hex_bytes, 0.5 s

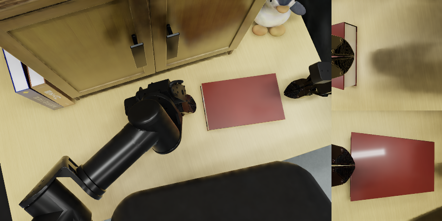R 390 885 221, -46 89 -7, -14 0 99, 0. L 81 895 180, 42 90 6, -15 0 99, 0. Camera 969, 0 98 18, 100 0 0

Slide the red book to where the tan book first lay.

64881595481B7CA7F9FFF8218129D7800806808FFF
